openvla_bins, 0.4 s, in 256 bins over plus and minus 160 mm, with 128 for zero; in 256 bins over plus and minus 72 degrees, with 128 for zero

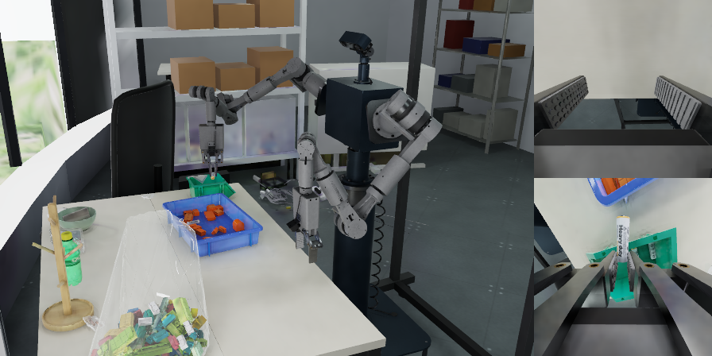R -218 -24 2147, 0 94 34, -100 2 -5, 13. L 113 223 1529, 3 94 35, -35 -32 88, 81. Camera 837, 0 -94 -34

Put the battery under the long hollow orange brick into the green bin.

122 126 167 128 101 118 0 128 128 128 128 128 128 255
